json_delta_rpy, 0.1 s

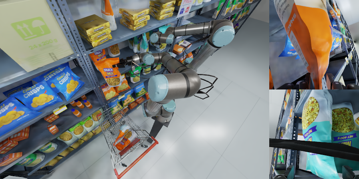R 393 -366 252, 12 -94 -31, 99 12 0, 87. L 524 297 241, 71 69 -14, -64 71 28, 33. Camera 5 788 844, 32 -50 -81, -84 -54 0

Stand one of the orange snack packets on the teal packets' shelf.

{"left": {"position": {"x": 8.8, "y": -8.6, "z": -1.6}, "rotation": {"roll": 3.2, "pitch": 1.5, "yaw": -0.8}, "grip": 0.00}}
